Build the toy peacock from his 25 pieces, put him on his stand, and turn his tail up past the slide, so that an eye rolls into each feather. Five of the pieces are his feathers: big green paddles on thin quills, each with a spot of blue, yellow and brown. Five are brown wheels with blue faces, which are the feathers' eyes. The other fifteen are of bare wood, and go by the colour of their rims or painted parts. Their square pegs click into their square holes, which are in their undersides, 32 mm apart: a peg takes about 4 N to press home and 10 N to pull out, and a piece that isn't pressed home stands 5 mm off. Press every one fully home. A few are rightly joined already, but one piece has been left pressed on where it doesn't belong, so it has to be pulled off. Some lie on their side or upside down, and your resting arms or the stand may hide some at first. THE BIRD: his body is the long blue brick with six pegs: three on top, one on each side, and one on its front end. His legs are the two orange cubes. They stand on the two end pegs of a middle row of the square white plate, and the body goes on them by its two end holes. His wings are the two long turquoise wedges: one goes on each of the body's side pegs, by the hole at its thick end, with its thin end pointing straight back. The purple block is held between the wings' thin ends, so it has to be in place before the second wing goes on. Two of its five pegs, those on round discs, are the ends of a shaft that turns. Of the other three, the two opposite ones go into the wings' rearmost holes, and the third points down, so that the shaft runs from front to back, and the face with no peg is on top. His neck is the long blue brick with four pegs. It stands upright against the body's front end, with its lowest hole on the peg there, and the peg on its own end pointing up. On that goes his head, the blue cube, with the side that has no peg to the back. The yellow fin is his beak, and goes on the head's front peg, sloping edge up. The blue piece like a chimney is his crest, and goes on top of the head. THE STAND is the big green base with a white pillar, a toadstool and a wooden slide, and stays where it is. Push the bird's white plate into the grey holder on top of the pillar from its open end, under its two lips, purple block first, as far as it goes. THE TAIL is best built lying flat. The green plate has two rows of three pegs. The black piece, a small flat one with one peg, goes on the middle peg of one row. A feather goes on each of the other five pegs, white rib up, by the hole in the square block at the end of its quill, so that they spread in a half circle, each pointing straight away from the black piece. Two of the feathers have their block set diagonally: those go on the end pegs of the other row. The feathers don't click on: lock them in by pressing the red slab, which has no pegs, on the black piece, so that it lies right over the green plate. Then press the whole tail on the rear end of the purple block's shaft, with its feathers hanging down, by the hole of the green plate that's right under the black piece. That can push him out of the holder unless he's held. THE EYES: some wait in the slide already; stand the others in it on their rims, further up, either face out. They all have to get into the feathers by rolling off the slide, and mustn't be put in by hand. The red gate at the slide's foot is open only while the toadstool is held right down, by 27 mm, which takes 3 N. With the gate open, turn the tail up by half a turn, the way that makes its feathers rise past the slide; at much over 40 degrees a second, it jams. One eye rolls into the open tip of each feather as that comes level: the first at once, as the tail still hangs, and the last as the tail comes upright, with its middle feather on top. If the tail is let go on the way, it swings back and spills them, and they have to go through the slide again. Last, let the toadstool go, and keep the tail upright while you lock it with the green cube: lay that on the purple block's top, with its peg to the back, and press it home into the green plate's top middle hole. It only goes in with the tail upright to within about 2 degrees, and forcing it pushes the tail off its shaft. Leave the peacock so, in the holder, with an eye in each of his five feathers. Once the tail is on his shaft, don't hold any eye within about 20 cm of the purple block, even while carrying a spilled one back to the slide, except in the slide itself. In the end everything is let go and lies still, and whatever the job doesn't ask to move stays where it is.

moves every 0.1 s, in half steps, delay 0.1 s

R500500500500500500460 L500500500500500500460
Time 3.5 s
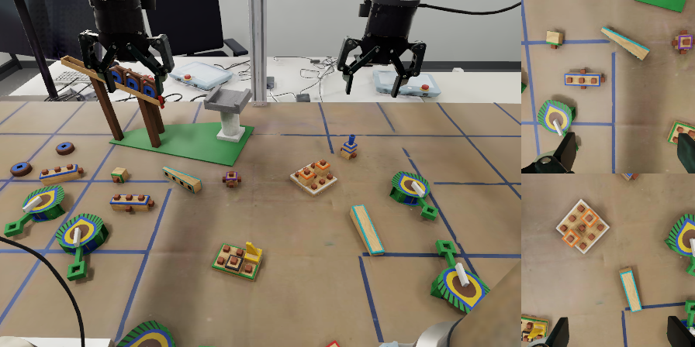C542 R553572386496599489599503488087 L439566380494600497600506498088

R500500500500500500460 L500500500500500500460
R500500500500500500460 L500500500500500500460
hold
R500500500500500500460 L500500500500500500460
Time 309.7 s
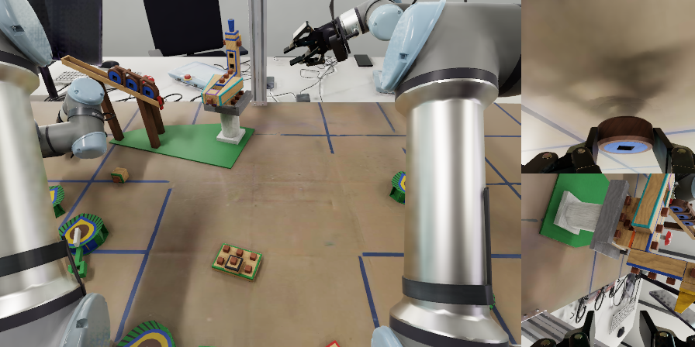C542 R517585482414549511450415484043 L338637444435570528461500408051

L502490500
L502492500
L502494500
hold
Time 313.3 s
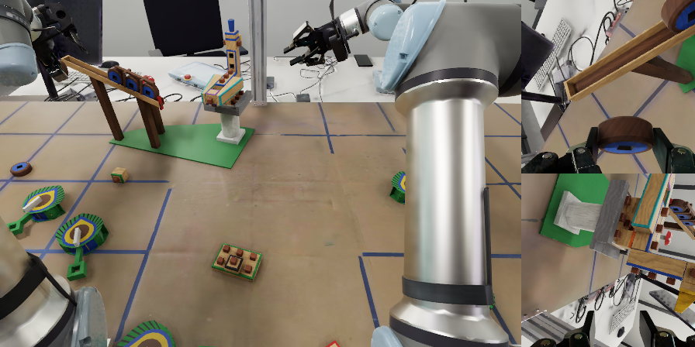C542 R517585482414549511450415484043 L366575440475573563554565447051

L545496564523482446490
L557496579527476430490
L565494587529474420490
L567490585525474416490
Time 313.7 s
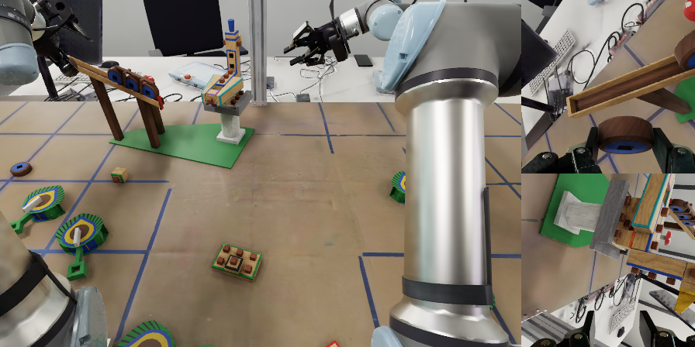C542 R517585482414549511450415484043 L373575449488570570575553460051

L563490575521478422490
L549490557515484438490
L532494538510490458490
L518496524506494476490
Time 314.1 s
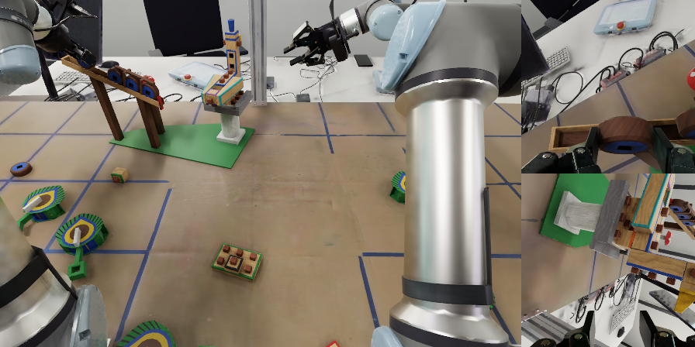C542 R517585482414549511450415484043 L379574456501567575589534469051

L508500512502496488490
L504500508502498494490
L502502504
hold
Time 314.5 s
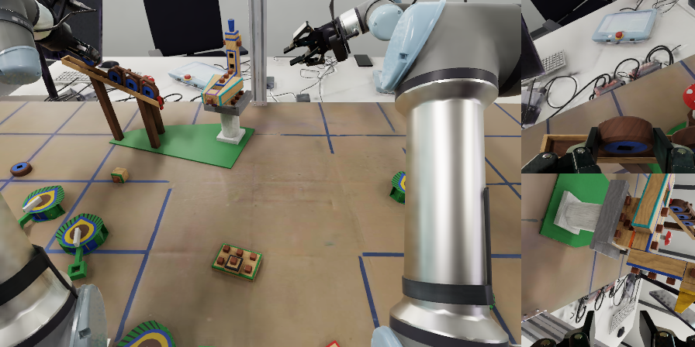C542 R517585482414549511450415484043 L380573457503566575591529471051

hold
hold
hold
hold
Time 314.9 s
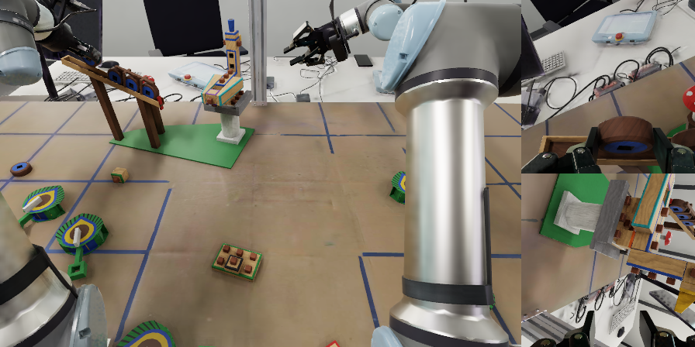C542 R517585482414549511450415484043 L381574457503565576591529471051

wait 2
L498504500
L496508502
L496512504498500500490
L494514504
L494514504496498500490
L494510504
L496510502
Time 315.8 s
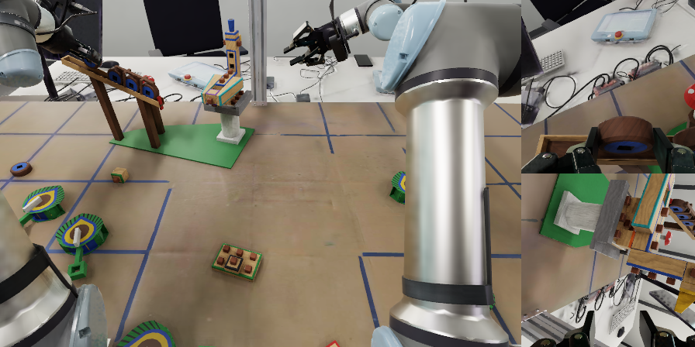C542 R517585482414549511450415484043 L380576458503566575591529471051

L496510502
L498510502
L498510502
L498508502
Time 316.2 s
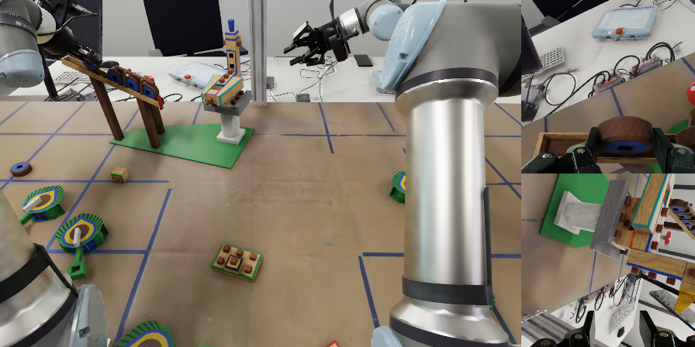C542 R517585482414549511450415484043 L380577458503567574591529471051

L498508500
L498508500
L498508500
L498508500
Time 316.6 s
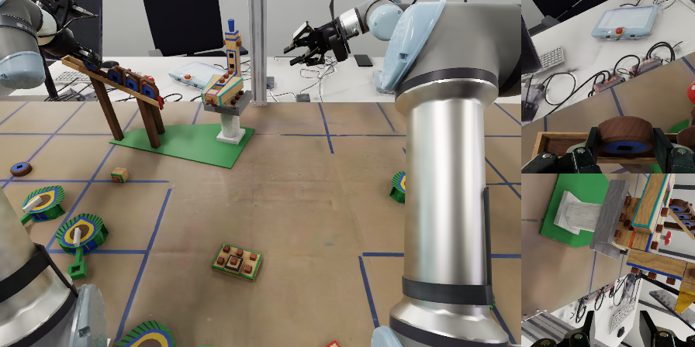C542 R517585482414549511450415484043 L379577458503567575591529471051

L496510500
L496512500
L496512500
L496510500
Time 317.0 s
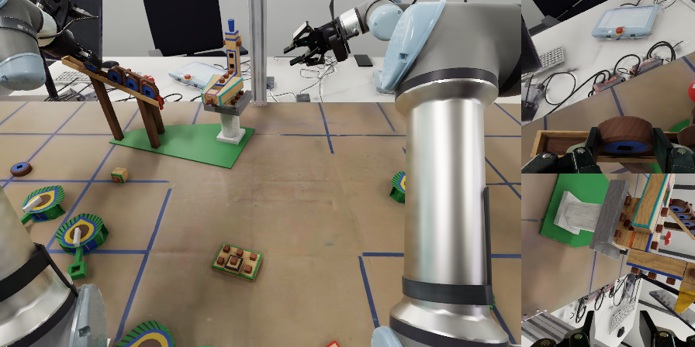C542 R517585482414549511450415484043 L379578458503567574591529471051

L498508500
L498506500
L498504500
hold
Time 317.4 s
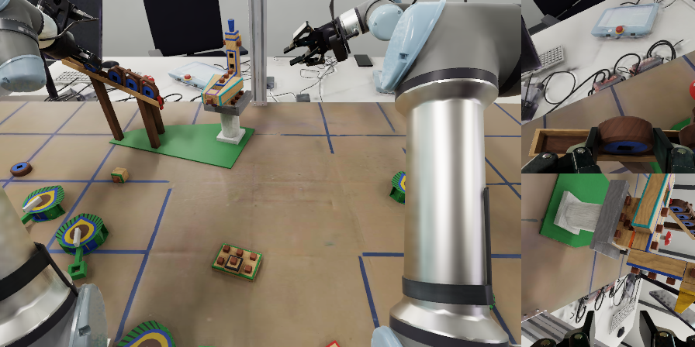C542 R517585482414549511450415484043 L379579458503567574591529471051

hold
L500502500500500500514
L500502498500500500513
L500500500500500500513
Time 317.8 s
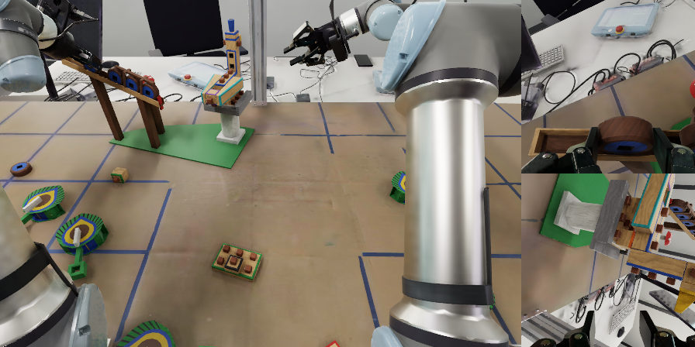C542 R517585482414549511450415484043 L379579458503567574591529471051

L500500500500500500513
L500500500500500500513
hold
hold
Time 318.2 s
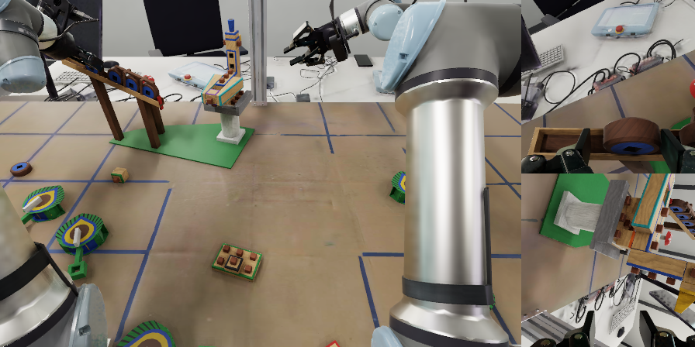C542 R517585482414549511450415484043 L379579458503567574591529471064

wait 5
L504488498
L506478498
L510468498
L512458498
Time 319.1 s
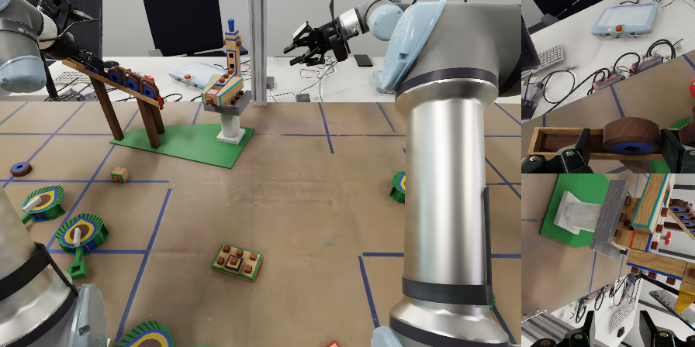C542 R517585482414549511450415484043 L379579458503567574591529471064

L514454496
L514452496
L514452496
L514450496
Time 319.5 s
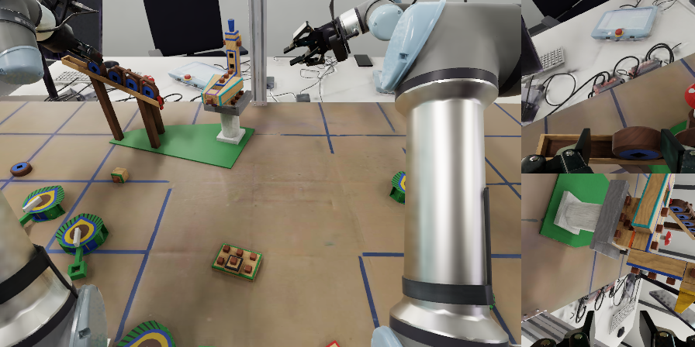C542 R517585482414549511450415484043 L381574458503567574591529471064

L510462498
L508472498
L504482498
L502488498
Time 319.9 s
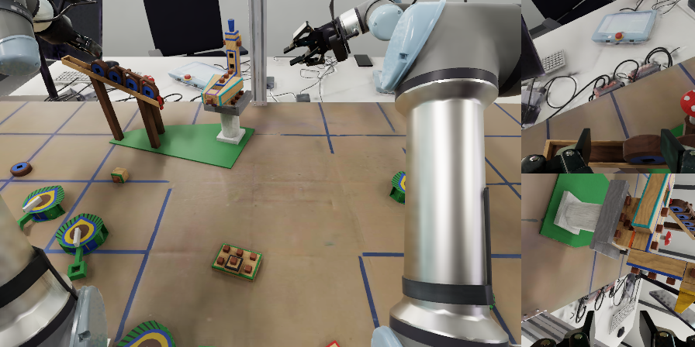C542 R517585482414549511450415484043 L382570457503567574591529471064

L502492500
L502494500
L502494500
L500496500
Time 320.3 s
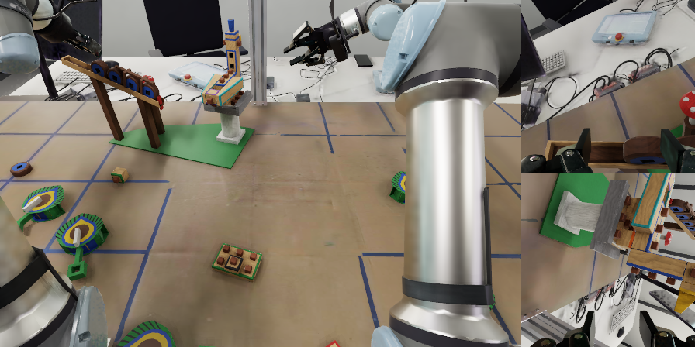C542 R517585482414549511450415484043 L382569457503567574591529471064

hold
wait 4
L484510482492502508500
L455528446476506522500
L441536427466508528500
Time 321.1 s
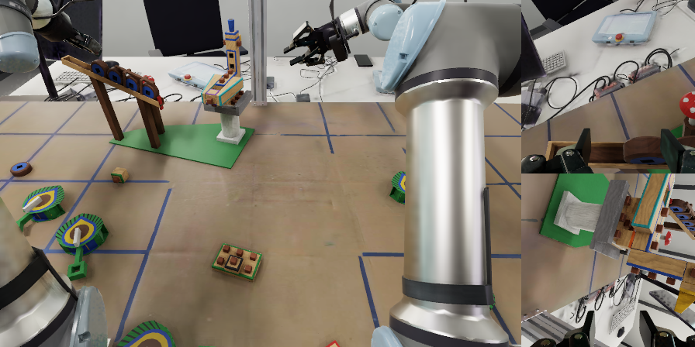C542 R517585482414549511450415484043 L380570455501569572590531469064

L449532435470508524500
L465524450478506518500
L480514470488504510500
L490508484494502506500
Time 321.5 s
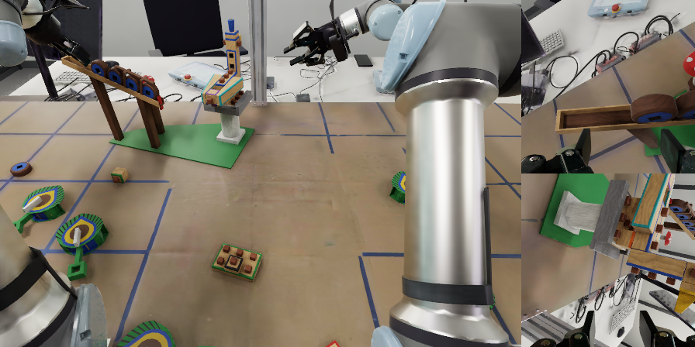C542 R517585482414549511450415484043 L375572449497576565586535464064

L496504492
L498504496
hold
hold
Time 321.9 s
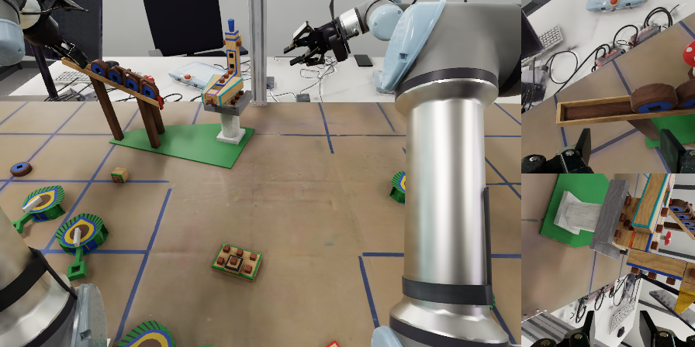C542 R517585482414549511450415484043 L374573448496577564586536463064

hold
L494510500498500502500
L476536498490500510500
L446576495478504524500
L412624487464506540500
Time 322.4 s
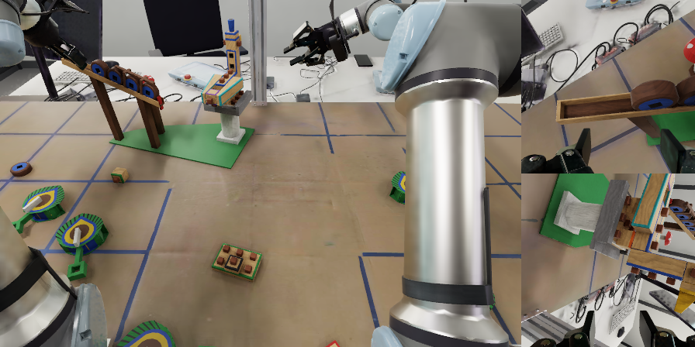C542 R517585482414549511450415484043 L373575448494578562585537462064

L382664473449512557500
L355698456435518569500
L339716436419526577500
L373670445435522559500
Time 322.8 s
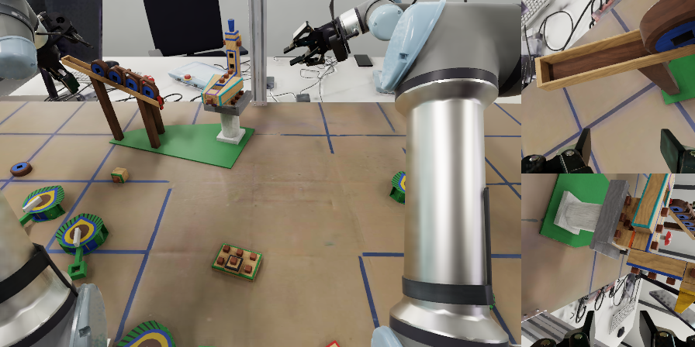C542 R517585482414549511450415484043 L358596444477586545572546449064

L369670429425526561500
L369666417417532561500
L363666402403538563500
L365658393395542563500
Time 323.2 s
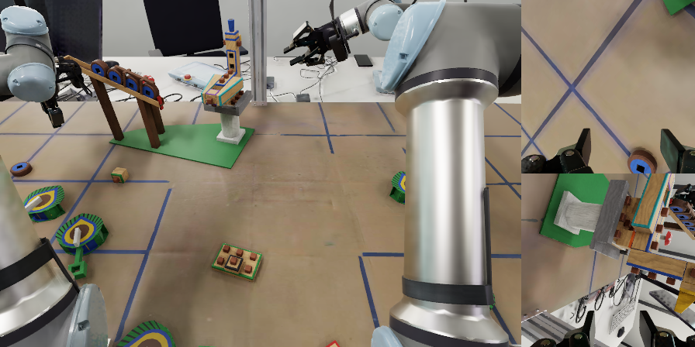C542 R517585482414549511450415484043 L341617435457588520553542426064

L375640395395542557500
L393614403401538549500
L415588421414532539500
L439560443434524529500
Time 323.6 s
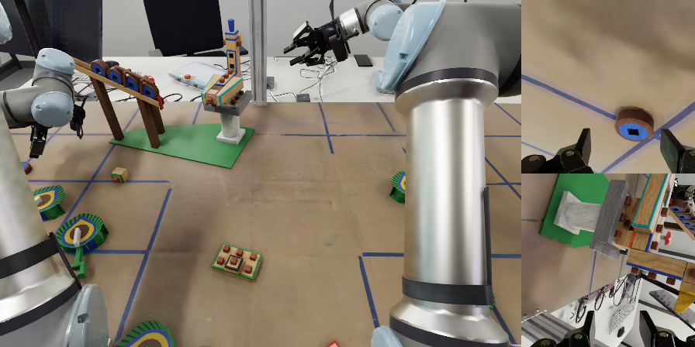C542 R517585482414549511450415484043 L327633422438578492531516406064

L464538464458516516500
L480522480476510510500
L490512490488504504500
L496508496494502502500
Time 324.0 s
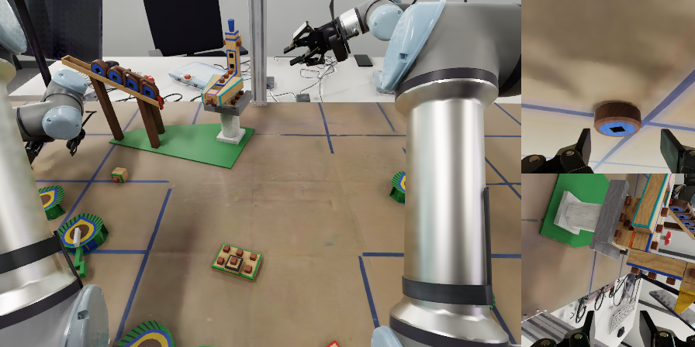C542 R517585482414549511450415484043 L322637418432571484524501403064

L498506500
L500504500
hold
hold
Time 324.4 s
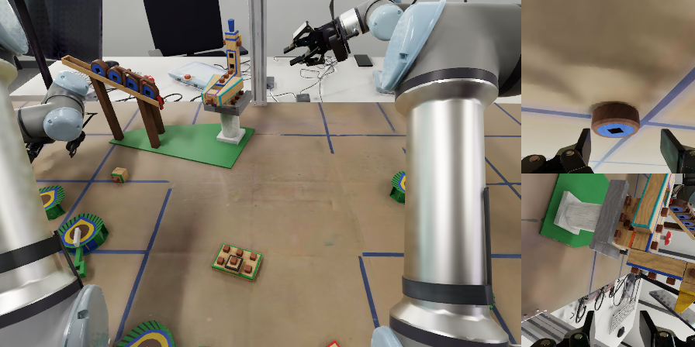C542 R517585482414549511450415484043 L322637418431571483524500403064

hold
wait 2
L494506506500496500510
L488514510500492502510
L480520510500492502510
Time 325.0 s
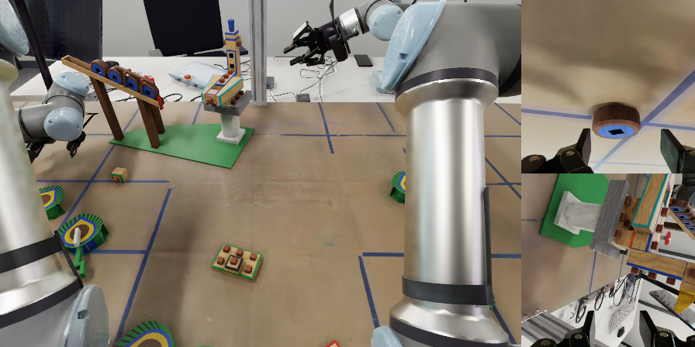C542 R517585482414549511450415484043 L322638418431571482525500403064

L476524506500492502510
L478522502500494502506
L478520500
L480518496
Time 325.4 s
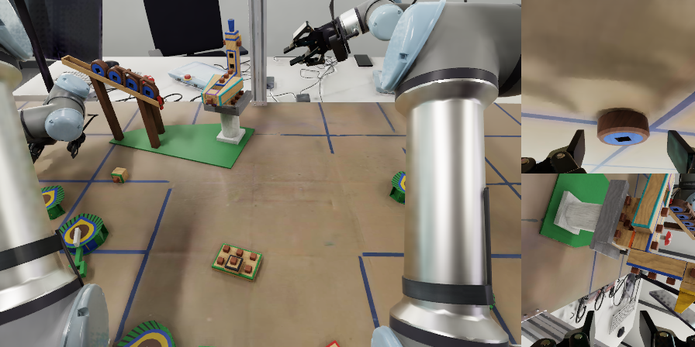C542 R517585482414549511450415484043 L320641419431570480527500404074

L482516496
L484514496
L488510498500500500460
L492506498500500500460
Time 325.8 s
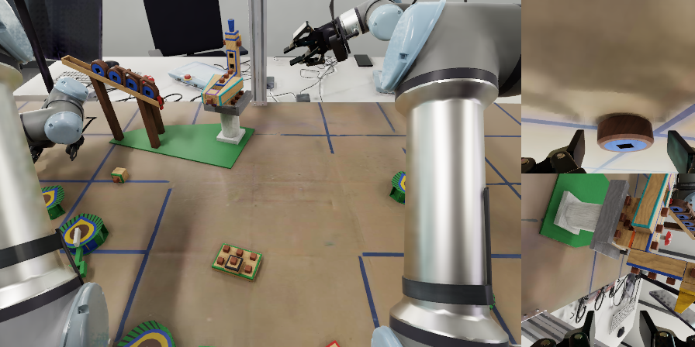C542 R517585482414549511450415484043 L318643419431570480528500404074

L496502498500500500460
hold
L498500500500500500460
L498500500500500500460
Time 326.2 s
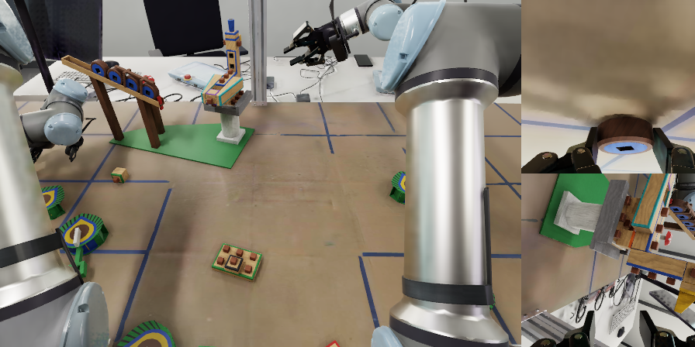C542 R517585482414549511450415484043 L317643419431570480528500404051

L498500500500500500460
L500500500500500500460
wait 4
L500490500
L500482500
L500472500
L500464500
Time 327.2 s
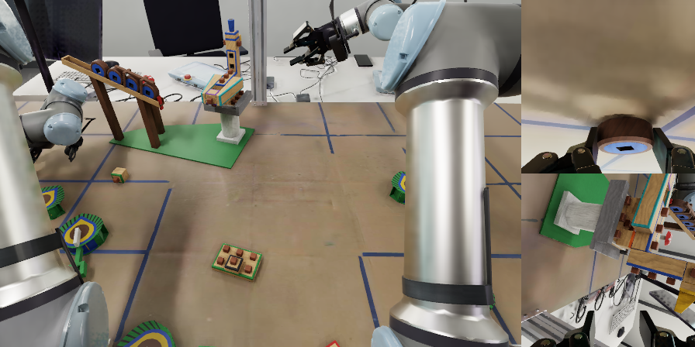C542 R517585482414549511450415484043 L317642418431570480528500404051

L500458500
L500458500
L500466500
L500474502
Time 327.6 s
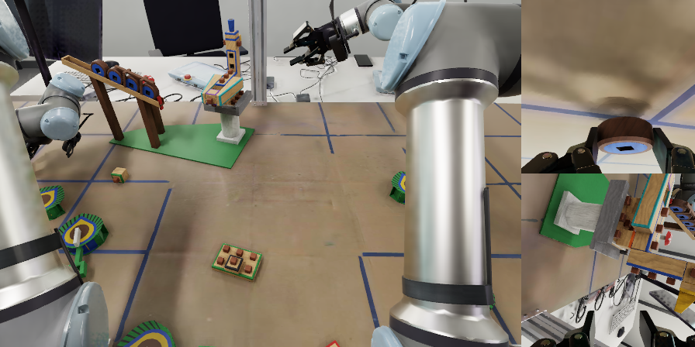C542 R517585482414549511450415484043 L317638418431570480528500404051

L500484502
L500488502
L500492502
L500494502
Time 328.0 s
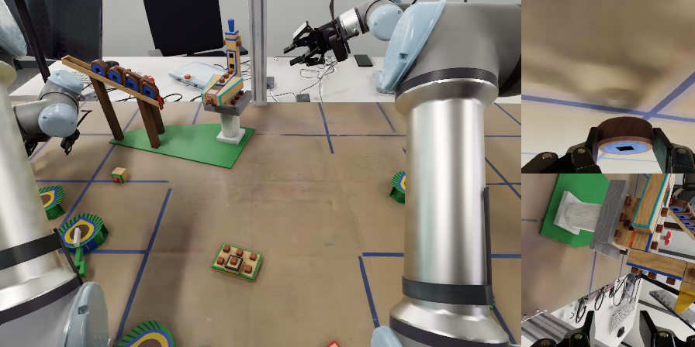C542 R517585482414549511450415484043 L317637418431570480528500404051

L500494500
hold
hold
hold
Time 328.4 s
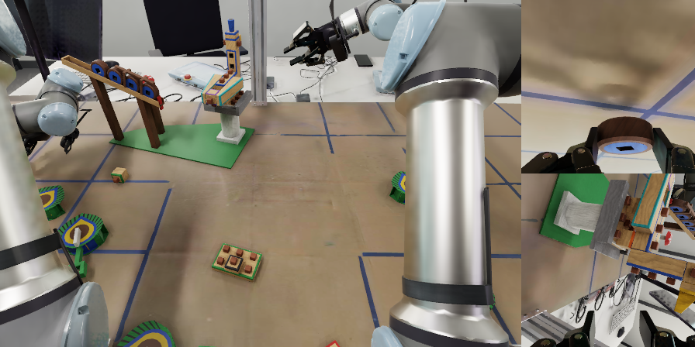C542 R517585482414549511450415484043 L317636419431570480528500404051

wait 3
L502500504504498498490
L510492512514496494490
L522480528530490488490
L539460546546484479490
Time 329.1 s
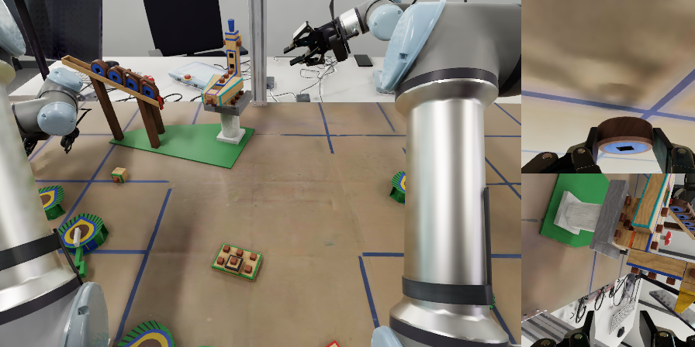C542 R517585482414549511450415484043 L318635419433572482529503404051

L555440565564478469490
L575414583578472459490
L593388597589468451490
L611358607595466443490
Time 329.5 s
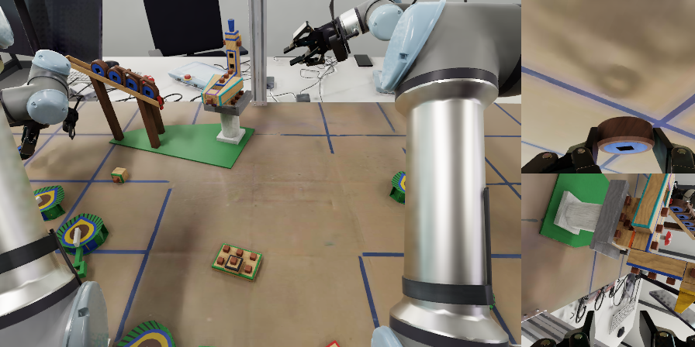C542 R517585482414549511450415484043 L325628427444583497540523411051

L627332611599466435490
L639308608597468431490
L611344583573478445490
L615332573569480443490
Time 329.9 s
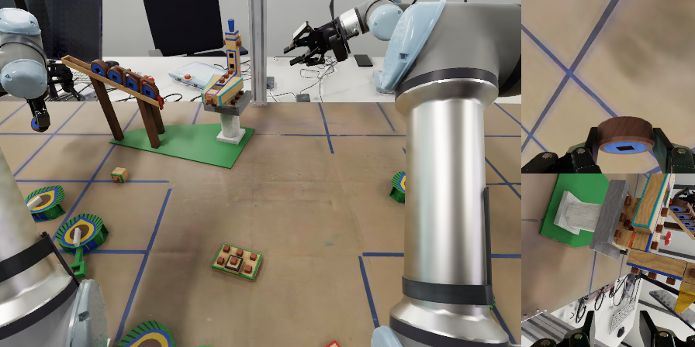C542 R517585482414549511450415484043 L340608440466590526560543432051

L615326563563484443490
L621316555561486441490
L619316547557488443490
L604336535547492451490
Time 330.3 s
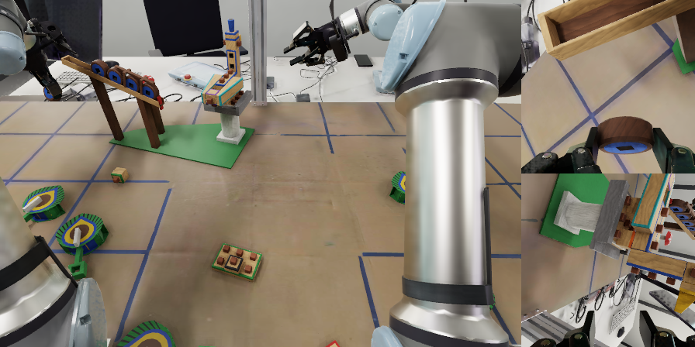C542 R517585482414549511450415484043 L355586448486585550575542450051

L580374523536494464490
L552416513524498476490
L530450506514498486490
L514474502508500492490
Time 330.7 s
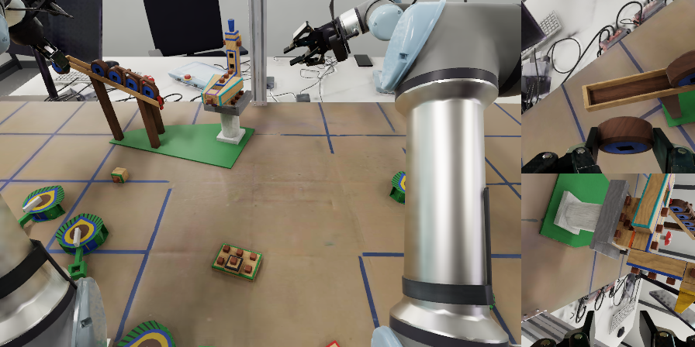C542 R517585482414549511450415484043 L363574450495580560581538455051

L506488502
L502494500
hold
hold
